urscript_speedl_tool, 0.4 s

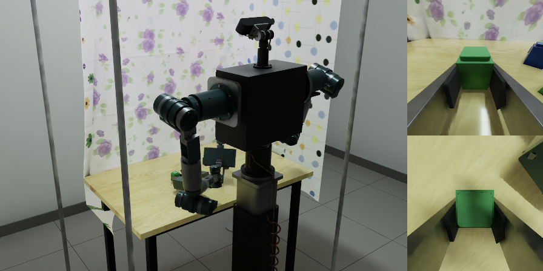R 70 890 1815, -6 92 -38, -99 0 15, 31. L -129 886 1841, -65 22 72, 74 -1 67, 31. Camera 911, 0 34 94, 100 0 0

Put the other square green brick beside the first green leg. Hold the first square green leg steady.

speedl(in_tool([0.000, 0.000, 0.000, 0.00, 0.00, 0.00]), a=5) # right
rq_move(255) # right
speedl(in_tool([-0.001, -0.100, 0.001, -0.07, 0.01, 0.04]), a=5) # left
rq_move(255) # left
